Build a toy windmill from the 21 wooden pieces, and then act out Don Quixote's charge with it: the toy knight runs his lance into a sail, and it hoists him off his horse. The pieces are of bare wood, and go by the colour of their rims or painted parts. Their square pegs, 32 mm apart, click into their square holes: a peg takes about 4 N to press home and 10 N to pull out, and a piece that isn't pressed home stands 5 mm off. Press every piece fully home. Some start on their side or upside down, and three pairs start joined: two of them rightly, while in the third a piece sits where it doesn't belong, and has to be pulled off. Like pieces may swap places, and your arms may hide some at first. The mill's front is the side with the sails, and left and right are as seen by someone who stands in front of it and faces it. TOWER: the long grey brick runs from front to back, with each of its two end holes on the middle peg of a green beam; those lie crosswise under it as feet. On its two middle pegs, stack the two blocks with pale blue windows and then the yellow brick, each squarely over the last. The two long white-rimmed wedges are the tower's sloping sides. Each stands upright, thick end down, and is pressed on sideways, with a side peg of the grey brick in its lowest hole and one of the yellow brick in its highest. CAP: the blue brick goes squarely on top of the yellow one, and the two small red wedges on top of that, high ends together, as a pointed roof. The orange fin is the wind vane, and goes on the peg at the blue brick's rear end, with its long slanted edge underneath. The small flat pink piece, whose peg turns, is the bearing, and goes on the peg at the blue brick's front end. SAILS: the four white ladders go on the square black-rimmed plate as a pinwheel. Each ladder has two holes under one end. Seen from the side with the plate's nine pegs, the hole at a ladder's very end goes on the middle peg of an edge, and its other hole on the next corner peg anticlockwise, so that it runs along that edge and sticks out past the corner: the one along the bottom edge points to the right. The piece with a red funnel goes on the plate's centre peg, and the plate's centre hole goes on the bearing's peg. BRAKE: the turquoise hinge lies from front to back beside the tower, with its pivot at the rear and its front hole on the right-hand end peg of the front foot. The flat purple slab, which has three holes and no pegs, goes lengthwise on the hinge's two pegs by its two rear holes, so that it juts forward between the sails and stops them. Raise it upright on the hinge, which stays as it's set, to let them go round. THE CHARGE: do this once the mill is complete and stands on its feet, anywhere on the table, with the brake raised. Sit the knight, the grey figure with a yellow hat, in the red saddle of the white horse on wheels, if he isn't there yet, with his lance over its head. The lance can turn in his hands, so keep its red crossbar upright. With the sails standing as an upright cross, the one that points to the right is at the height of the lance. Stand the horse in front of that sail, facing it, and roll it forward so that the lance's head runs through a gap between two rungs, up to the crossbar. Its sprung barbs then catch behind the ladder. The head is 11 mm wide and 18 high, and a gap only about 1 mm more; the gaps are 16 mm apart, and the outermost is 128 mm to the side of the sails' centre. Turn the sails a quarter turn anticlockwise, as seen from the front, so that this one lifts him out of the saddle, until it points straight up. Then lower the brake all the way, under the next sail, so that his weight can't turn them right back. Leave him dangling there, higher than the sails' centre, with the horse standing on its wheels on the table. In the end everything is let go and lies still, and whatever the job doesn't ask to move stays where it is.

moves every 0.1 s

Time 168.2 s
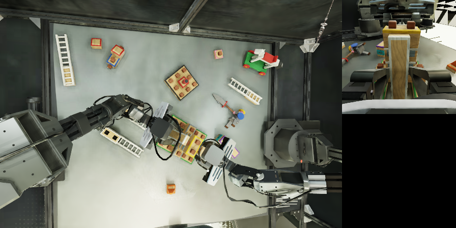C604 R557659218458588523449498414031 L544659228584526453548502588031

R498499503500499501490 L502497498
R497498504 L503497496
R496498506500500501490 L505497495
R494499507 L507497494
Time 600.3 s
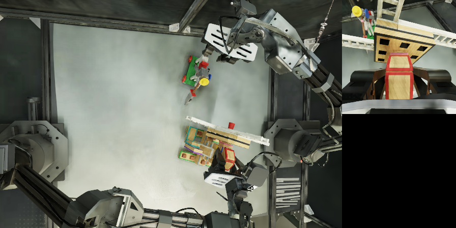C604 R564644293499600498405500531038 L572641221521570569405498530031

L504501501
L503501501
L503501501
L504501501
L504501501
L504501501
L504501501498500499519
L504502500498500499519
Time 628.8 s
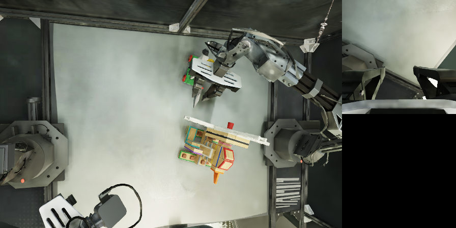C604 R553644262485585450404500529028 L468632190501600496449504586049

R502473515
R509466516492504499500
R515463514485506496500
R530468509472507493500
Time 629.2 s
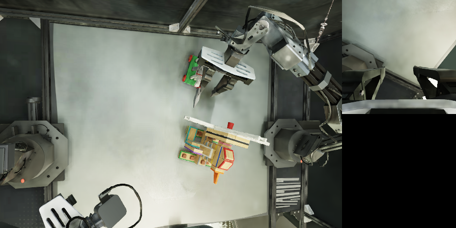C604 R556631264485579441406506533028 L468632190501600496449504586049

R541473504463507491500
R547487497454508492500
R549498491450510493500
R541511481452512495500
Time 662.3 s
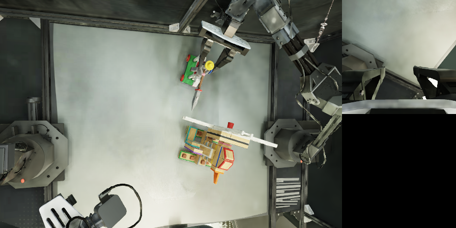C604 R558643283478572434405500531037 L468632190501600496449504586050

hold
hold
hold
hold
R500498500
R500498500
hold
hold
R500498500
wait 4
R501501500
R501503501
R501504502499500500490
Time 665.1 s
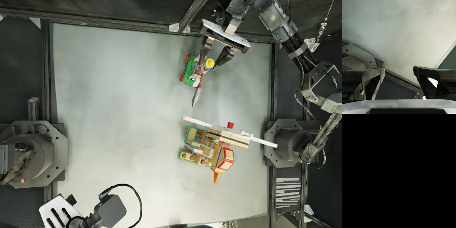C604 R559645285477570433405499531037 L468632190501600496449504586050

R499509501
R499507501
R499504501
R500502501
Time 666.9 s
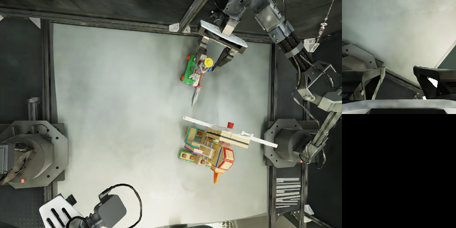C604 R559647286478570432405500531053 L468632190501600496449504586050

R500498500
R500497500
R500497500
R500497500
R500497500
R500498500
R500498500
R500497500
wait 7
R500497503
R501494506
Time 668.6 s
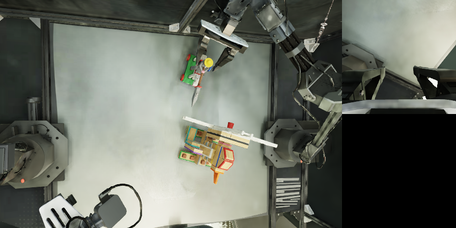C604 R559646286478570433405499530053 L468632190501600496449504586050

R502489512
R504487518500502500500
R508487520
R510486521499503500500
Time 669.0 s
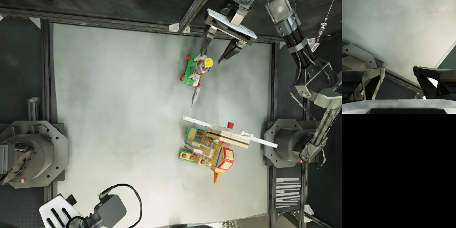C604 R560639289476571434405497531053 L468632190501600496449504586050

R510483512501503500500
R510483504502503499500
R512487496508503496485
R516491492513503493485
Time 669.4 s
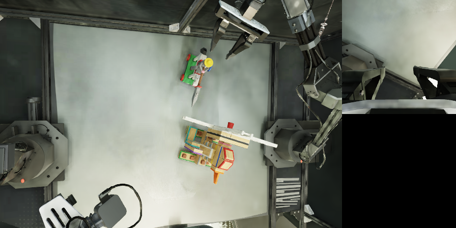C604 R565632292475575439406497534044 L468632190501600496449504586050

R514511500522501489491
R510529508529499486500
R498540515530498486500
R490542519529497487500
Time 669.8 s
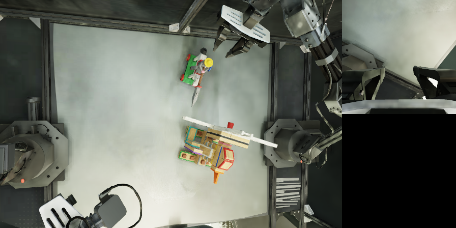C604 R567639296487593467406498534040 L468632190501600496449504586050

R487535513520497491500
R487528507513498494500
R492519503506500496500
R497516501502500497500
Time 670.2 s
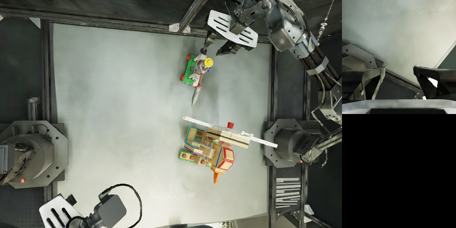C604 R563644298491598482405497531040 L468632190501600496449504586050

R500514500500500497500
R500514500499500497500
R500513499499500497500
R500513499499500497500
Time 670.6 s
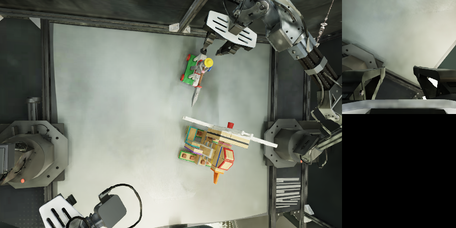C604 R563645298492598483405498531040 L468632190501600496449504586050

R500510499
R499506499
R500505499
R500502500
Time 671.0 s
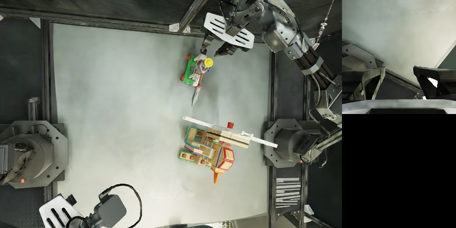C604 R563647298494598482405499531040 L468632190501600496449504586050

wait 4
R500502500
R499504499
R499509499
R499514498
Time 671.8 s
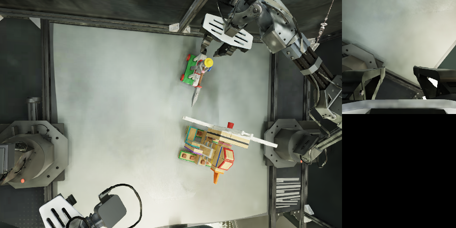C604 R563649298494598482405499531040 L468632190501600496449504586050

R499518497
R499519496
R499518496
R499517496
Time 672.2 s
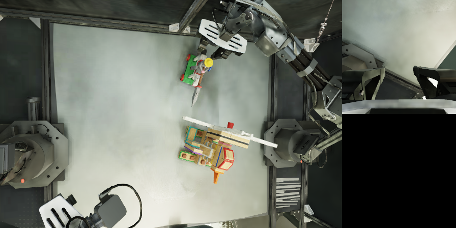C604 R562655297494598482405500531040 L468632190501600496449504586050

R500515497
R500513498
R500509499
R500506498
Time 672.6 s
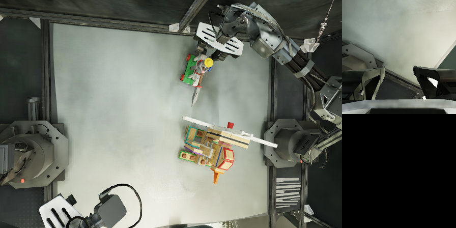C604 R562658296494598482405500532040 L468632190501600496449504586050

R500504498
R500502499
hold
hold
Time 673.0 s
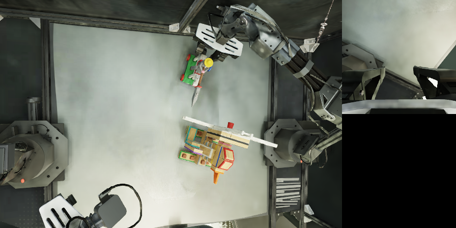C604 R562659296494598482405500531040 L468632190501600496449504586050

hold
hold
hold
R500500500500500500461
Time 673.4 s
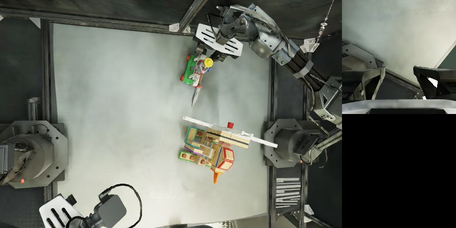C604 R562659296494598482405500531032 L468632190501600496449504586050

R499500500500500500461
R499500500500500500475
R499499500500500500479
R500499500500500500479
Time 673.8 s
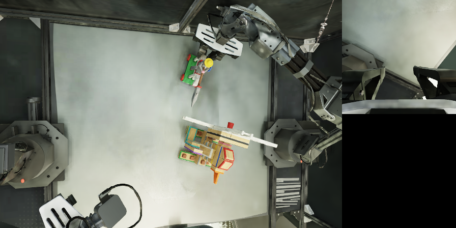C604 R562659296494598482405500531022 L468632190501600496449504586050

R499500500500500500479
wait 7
R500500499
R499500498
R498500495
R498501493
R496500489
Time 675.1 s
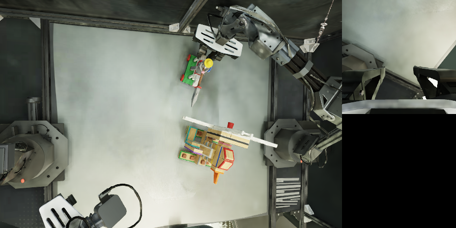C604 R562659295494598482405500531022 L468632190501600496449504586050

R495500486
R496500485500499500490
R496501486
R496501487
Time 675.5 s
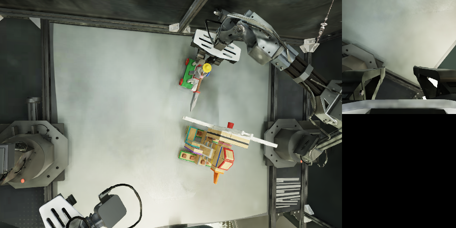C604 R561659292494598482405500530022 L468632190501600496449504586050

R497501488
R498501490
R498501492
R499501494
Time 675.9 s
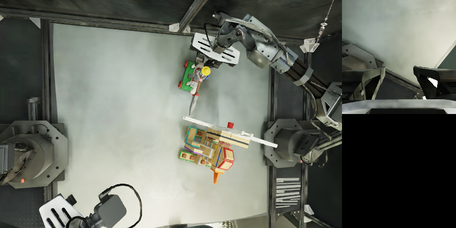C604 R560659290494598482404500529022 L468632190501600496449504586050

R500501496
R499501496
R500501496
R500501497
R501501497
R500501497
R500501497
R501502497
R500501497
R500500496
R500502495
R499501493
R498501491
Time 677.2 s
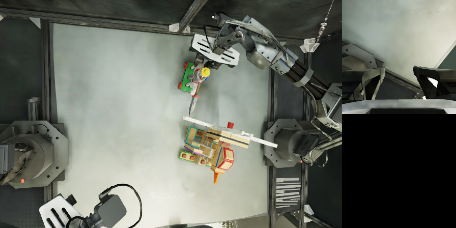C604 R560659289494598482404500529022 L468632190501600496449504586050

R497501488
R497501486
R496501485
R496501485
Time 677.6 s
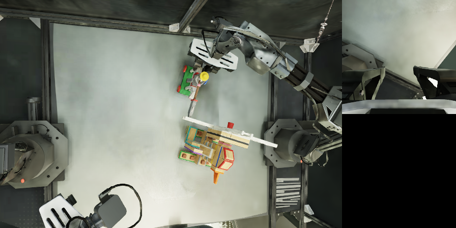C604 R559659285494598482404500529022 L468632190501600496449504586050

R496501486
R497501486
R497501486
R497502486
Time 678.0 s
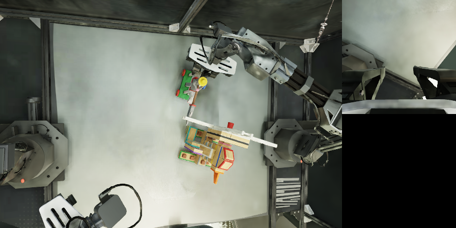C604 R557659281494598482404500529022 L468632190501600496449504586050

R496501486
R497501486
R497501486
R497501486
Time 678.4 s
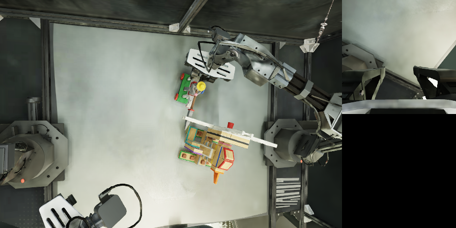C604 R556659278494598482404500529022 L468632190501600496449504586050

R497501486
R497501486
R497501487
R497501488
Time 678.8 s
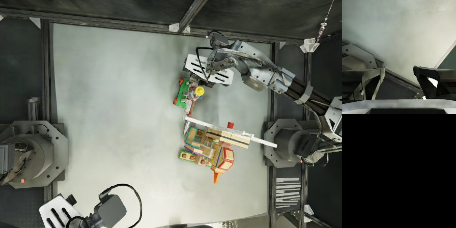C604 R555659274494598482404500529022 L468632190501600496449504586050

R499501491
R499501493
R500501496
R500501496
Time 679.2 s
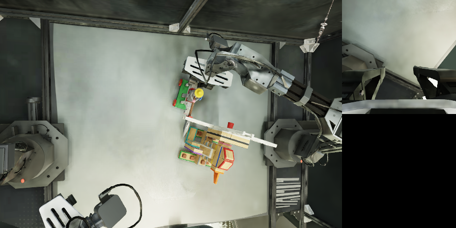C604 R555659273494598482404500529022 L468632190501600496449504586050

R501501496
R501501496
R501501496
R501501497
R501502497
R500501496
R501501497500500500518
R501501497500500500518
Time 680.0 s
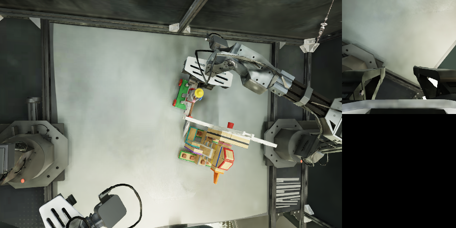C604 R554660273494598483404499529030 L468632190501600496449504586050

R500500497500501500515
R501499498
R501498500
R501498501
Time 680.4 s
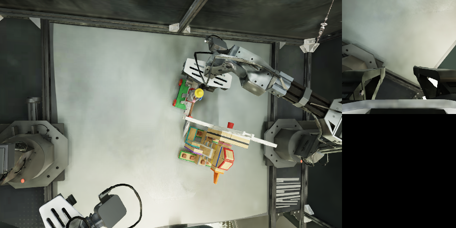C604 R555660272495598482404500530038 L468632190501600496449504586050

R501498501
R501498500
R500498500
R500497501
hold
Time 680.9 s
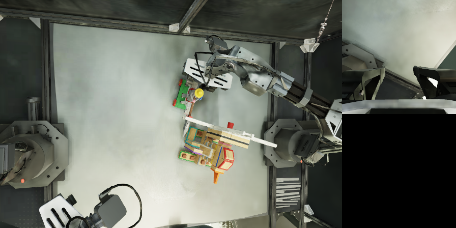C604 R555660272495598482405500530038 L468632190501600496449504586050

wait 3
R500497502
R500494502
R500486503
R499479504
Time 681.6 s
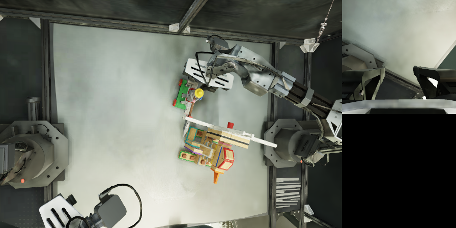C604 R555658271495598482404501529038 L468632190501600496449504586050

R499472506
R499468507
R503466507497505499500
R507467504493509497500
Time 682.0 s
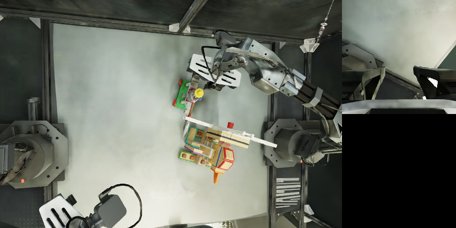C604 R556648271496598480405503532038 L468632190501600496449504586050

R516472497484518493493
R522478491477525490493
R527487485470532484500
R530493482465535480500
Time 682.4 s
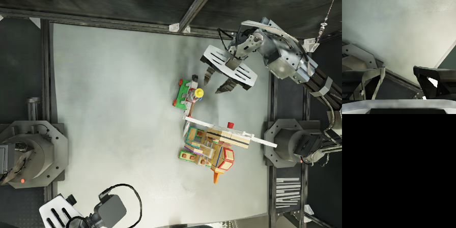C604 R564640267498589454423528557032 L468632190501600496449504586050

R530499479461536476500
R529504477459535474500
R526504477458533472500
R523502477457531472500
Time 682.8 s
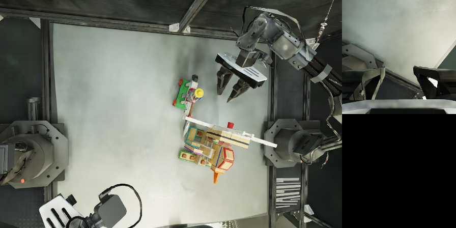C604 R573638259494560420466574558032 L468632190501600496449504586050

R520500477456529471500
R517499477454528471500
R512500478457524474500
R509500481461521476500
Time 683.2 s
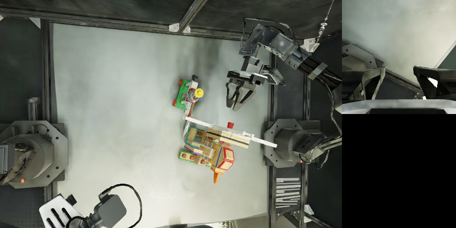C604 R579637252480524405506597524032 L468632190501600496449504586050

R505502485471514482500
R503503488478510488500
R501504494487505493500
R501504498492503496500
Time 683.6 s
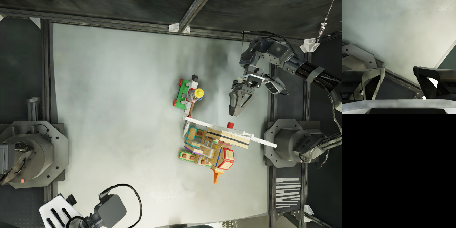C604 R580636247470504405523597497032 L468632190501600496449504586050

R501505501495501498500
R501505501496501498500
R501505501496501498500
R501505502496501498500
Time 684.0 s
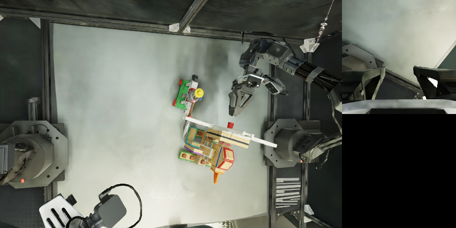C604 R580637247469502405523597495032 L468632190501600496449504586050

R501504502497501498500
R501502501
hold
hold
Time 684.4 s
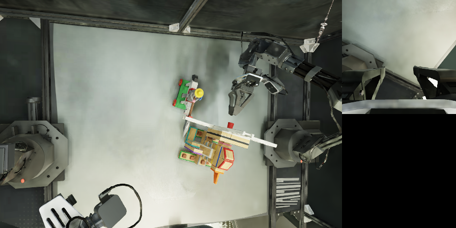C604 R580637247468501405525597493032 L468632190501600496449504586050

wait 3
R499500498
R499500497
R497500494
R496500491
R495499487
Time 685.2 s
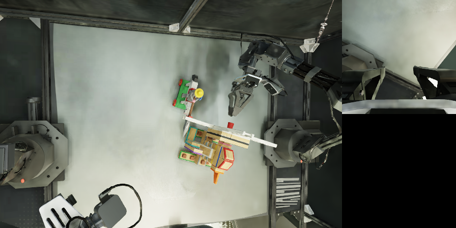C604 R580638246467500406526596491032 L468632190501600496449504586050

R494498483
R493497482
R493496481502499502500
R494496483502499502500
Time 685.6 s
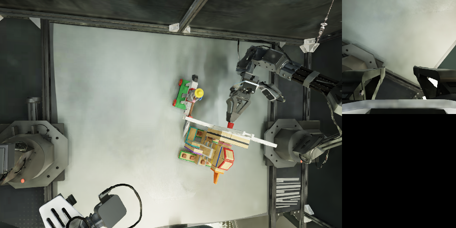C604 R578638241467500406527596490032 L468632190501600496449504586050

R495496485502499502500
R496496488502499502500
R496496490502499502500
R497496493502499503500
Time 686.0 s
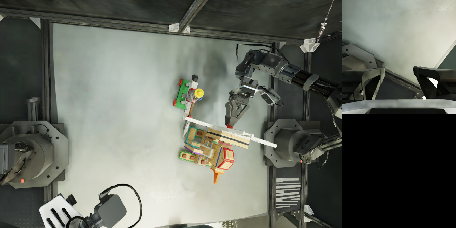C604 R577638239467500406527596490032 L468632190501600496449504586050

R498496495502499503500
R498496496502499502500
R498496496502498502500
R499496495502498502500
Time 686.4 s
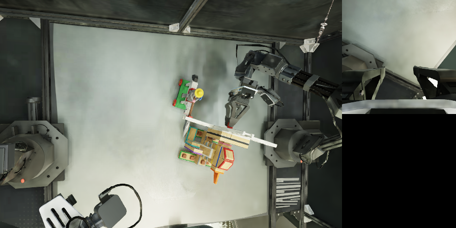C604 R577638238468500405526596491032 L468632190501600496449504586050

R499497497
R499498499
hold
hold
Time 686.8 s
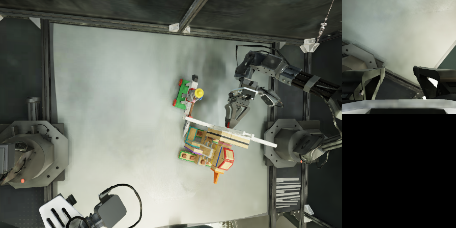C604 R577638237468500405525596492032 L468632190501600496449504586050

R499500500501500500468
R500500500501500500468
R500500501501500500482
R500500500500500500484
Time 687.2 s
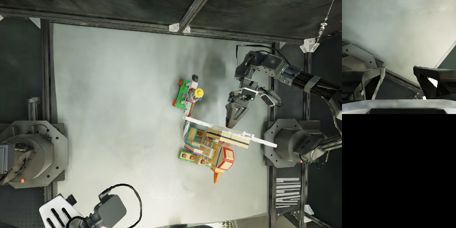C604 R577637237469501405525596493017 L468632190501600496449504586050

R500500500500500500484
R500500500500500500484
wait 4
R500499500501500503490
R500500500502500505490
R500499500503500511490
R499500501505500515490
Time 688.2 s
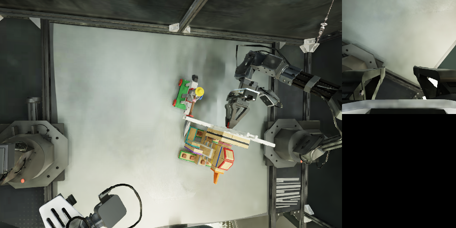C604 R577637237469501405518598495017 L468632190501600496449504586050

R500499500507500520490
R500499500508500523490
R500499500508500524490
R500500500508500524490
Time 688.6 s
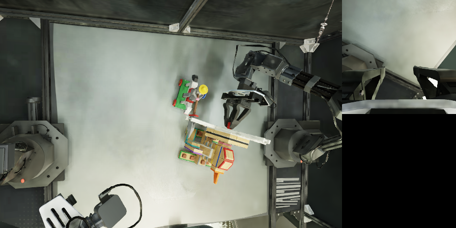C604 R577637237469501405487599506017 L468632190501600496449504586050

R500499500508500525490
R500499500508500525490
R501500500508500525490
R501500500508500525490
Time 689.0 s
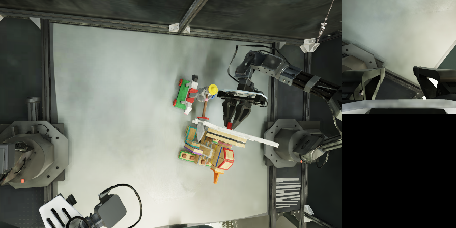C604 R577637237469501405456588516017 L468632190501600496449504586050

R501500500508500524490
R501500500508500524490
R501500500508499524490
R501500500508499524490
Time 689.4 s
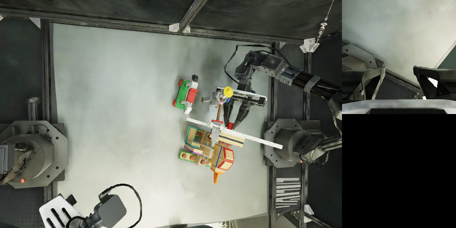C604 R577637237469502405431568524017 L468632190501600496449504586050

R501500500508500525490
R501500500508500525490
R501500500508500522490
R501500500506500519490
